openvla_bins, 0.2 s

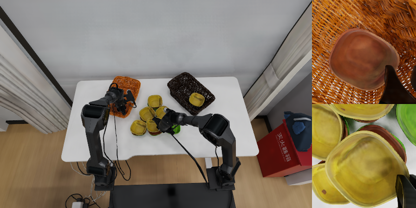R 29 148 1126, -17 37 91, 79 61 -10, 6. L -219 29 1213, -5 39 92, 44 84 -33, 25. Camera 1152, -1 -50 -87

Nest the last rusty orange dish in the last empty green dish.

133 133 145 135 123 120 0 128 134 141 130 123 110 68
